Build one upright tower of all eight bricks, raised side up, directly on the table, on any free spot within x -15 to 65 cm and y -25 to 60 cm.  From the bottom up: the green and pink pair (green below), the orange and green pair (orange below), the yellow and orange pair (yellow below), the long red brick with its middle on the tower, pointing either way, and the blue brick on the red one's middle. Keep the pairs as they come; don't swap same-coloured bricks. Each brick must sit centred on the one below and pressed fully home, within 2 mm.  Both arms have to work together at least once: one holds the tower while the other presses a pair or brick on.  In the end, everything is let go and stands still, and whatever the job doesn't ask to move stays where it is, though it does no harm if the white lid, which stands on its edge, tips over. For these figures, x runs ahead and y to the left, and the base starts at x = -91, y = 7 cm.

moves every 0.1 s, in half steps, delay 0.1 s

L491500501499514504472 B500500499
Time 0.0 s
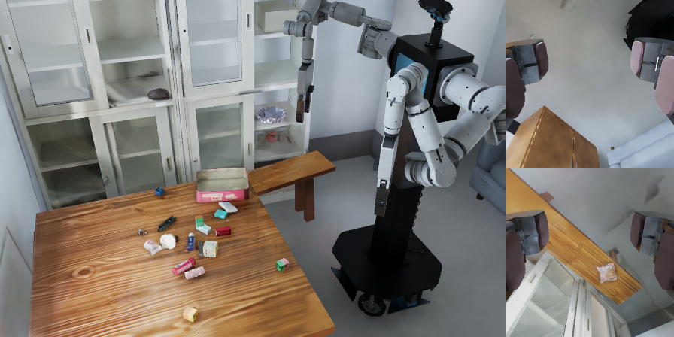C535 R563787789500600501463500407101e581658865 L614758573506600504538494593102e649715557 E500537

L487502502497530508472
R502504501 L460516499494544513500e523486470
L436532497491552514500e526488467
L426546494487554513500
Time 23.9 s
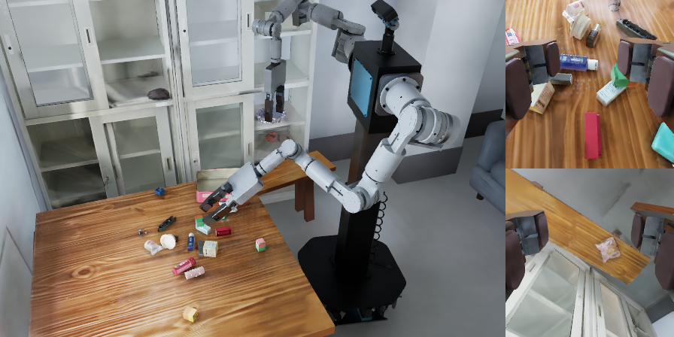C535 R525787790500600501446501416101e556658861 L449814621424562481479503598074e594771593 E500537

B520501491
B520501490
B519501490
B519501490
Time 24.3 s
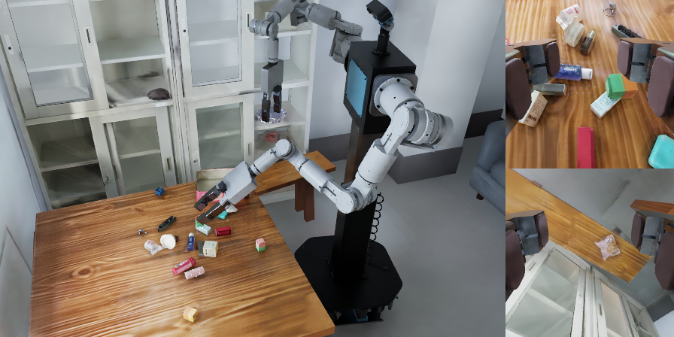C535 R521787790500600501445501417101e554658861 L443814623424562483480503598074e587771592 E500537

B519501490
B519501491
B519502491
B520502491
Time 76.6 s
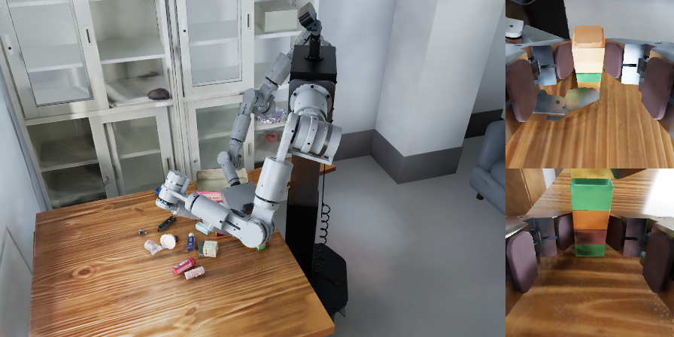C535 R509838606538538416409500459036e498748758 L507819606573557538544503410036e502763538 E500537

L500504500
L500504500
L500500500
L500500500
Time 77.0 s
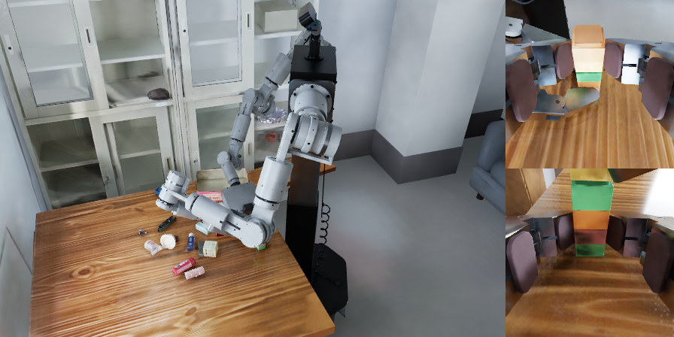C535 R509838606538538416409500459036e498748758 L507819606573557538544503410036e502763538 E500537

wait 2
L500502500
L500504500
L500504500
L500504500
L500504500
L500504500
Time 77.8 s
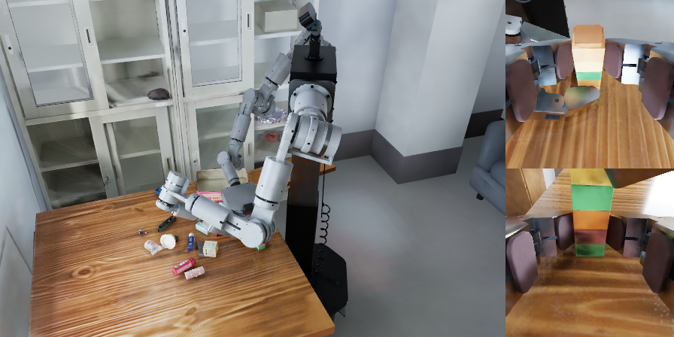C535 R508838606538538416409500459036e498748758 L507820606573557538544503410036e502763538 E500537

hold
hold
hold
hold
R498500502500500500540 L498498498500500500540
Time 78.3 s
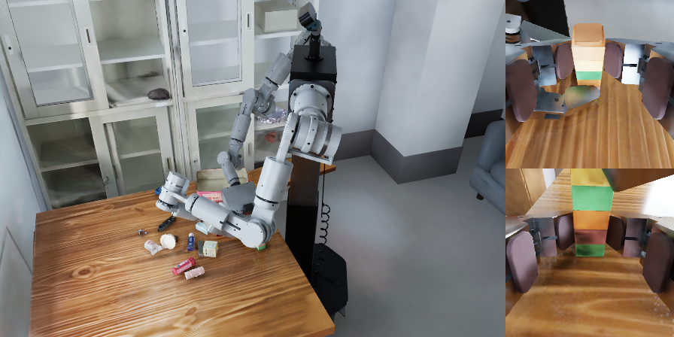C535 R508838606538538416409500459036e498748758 L506821606573557538544503410036e502763538 E500537

R497498506500500500540 L496496496500500500540
R494494515500500500514 L487490493500500500513
R490492521 L481486492
R485488530 L472480487
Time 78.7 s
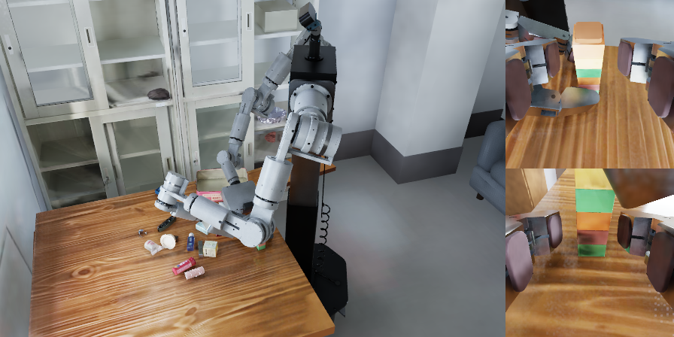C535 R508837608538538416409500458073e497747761 L504819605573557537544502410074e500762538 E500537

R482484536500500500505 L468476484
R480486538 L468476486
R484488534 L470478487
R490494519500500500507e485482514 L483486492
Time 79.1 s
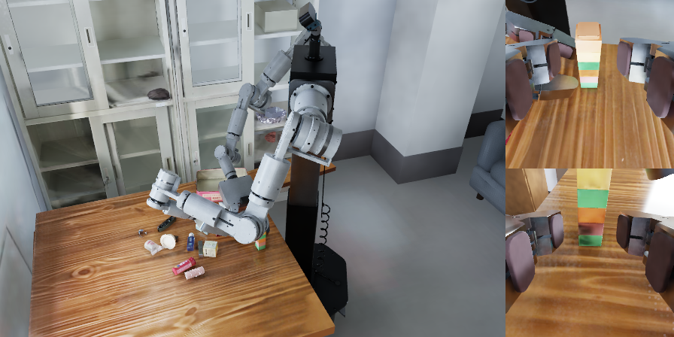C535 R505833615538538416409500458077e494745767 L498815602573557537544502410073e496759538 E500537

R496498504e492486499 L494496499
hold
R500500502500500500506
hold
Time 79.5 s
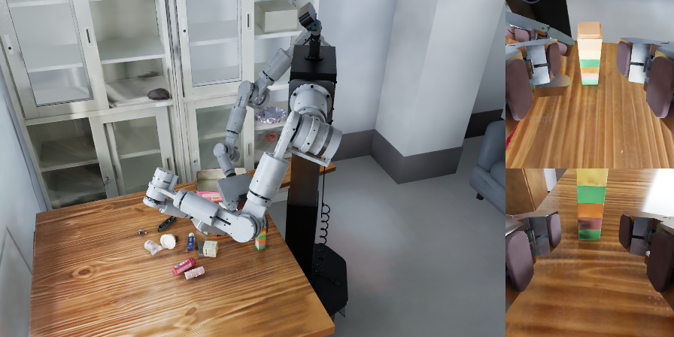C535 R504834617538538416409500459077e492743769 L497814602573557537544502410074e494758538 E500537

hold
hold
hold
hold
